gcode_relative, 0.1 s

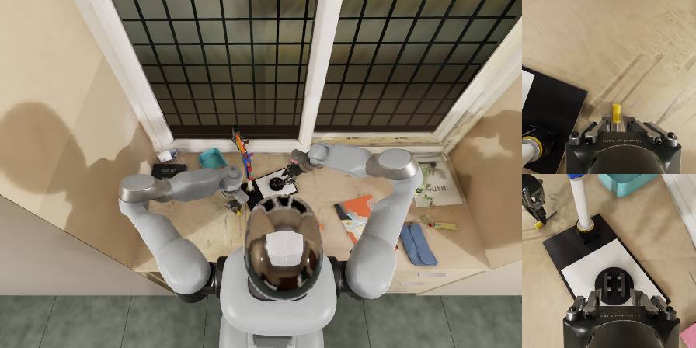R 541 -47 70, 9 50 -86, 99 -17 1, 44. L 401 163 17, -4 -3 -100, -71 71 0, 19. Camera -151 26 1309, 50 2 -86, 0 -100 -2

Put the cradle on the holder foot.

T1 G91 G1 X2.0 Y-13.0 Z4.1 A-0.2 B-0.5 C-1.5 S34.5
T2 G91 G1 X0.5 Y0.1 Z6.2 A0.0 B-0.1 C0.0 S19.0
